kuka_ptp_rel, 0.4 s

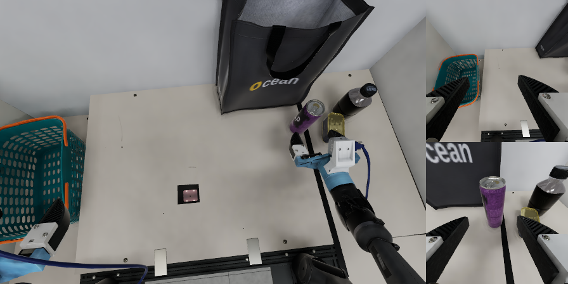R joints -26 80 -22 -40 -34 25, 360 -364 107, 91 -5 -42, -5 -100 0, 96. L joints -1 41 -69 -2 70 1, 211 279 329, 78 -1 -62, -2 -100 0, 96. Camera 167 -40 716, 32 -3 -95, -11 -99 -1

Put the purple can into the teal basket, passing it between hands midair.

R: PTP_REL {A1 5.84, A2 9.17, A3 -3.44, A4 15.32, A5 -2.30, A6 -10.89}
